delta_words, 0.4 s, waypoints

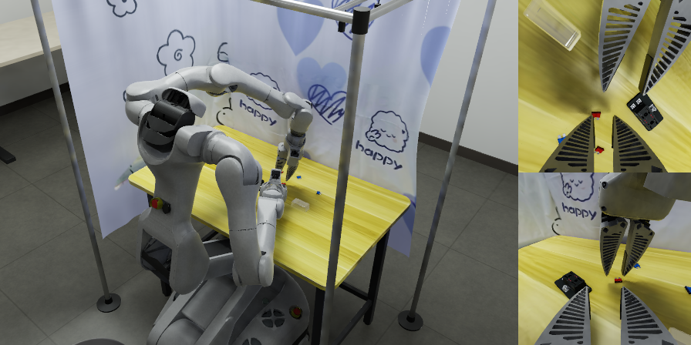R 63 1190 1644, 6 44 90, 99 9 -11, 53. L 96 1193 1714, -20 97 16, -98 -20 0, 31. Camera 1239, 0 56 83, 100 0 0

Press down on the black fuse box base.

R left 24 down 3 away 30 tipaway 3 ccw 4 close 17 L right 4 down 9 near 4 tipnear 5 cw 3 tipright 5 close 1
